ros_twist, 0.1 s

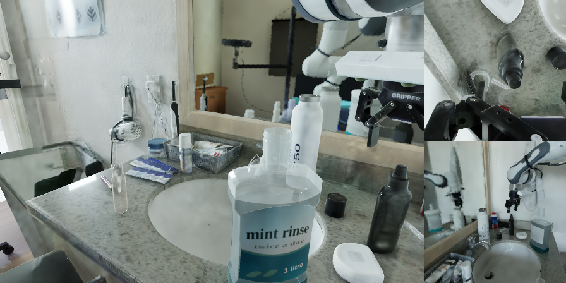R 605 -265 192, 13 -3 -99, 23 97 1, 87. Camera 85 -356 363, 65 68 -33, 72 -69 0

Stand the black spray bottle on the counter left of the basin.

twist: {linear: {x: 0.000, y: -0.004, z: -0.007}, angular: {x: 0.00, y: 0.00, z: 0.00}}
gripper: {position: 0.088}
